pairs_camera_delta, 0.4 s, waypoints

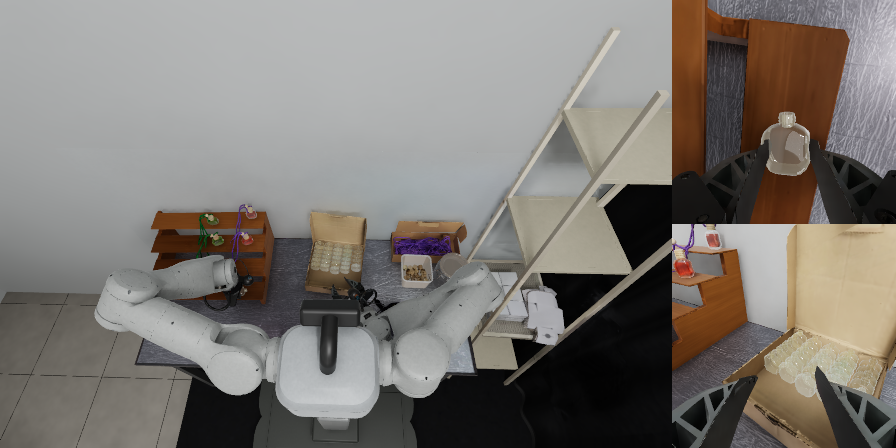R 13 205 1227, -43 -49 76, 88 -40 25, 51. L -361 248 1317, -1 38 92, 14 91 -38, 35. Camera 1308, -2 -54 -84

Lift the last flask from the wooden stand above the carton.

R: rotation rx=+0.0 ry=+0.0 rz=+0.1 grip=+2 | L: position x=+6 y=-10 z=-15 rotation rx=-0.6 ry=+1.4 rz=+0.4 grip=-10
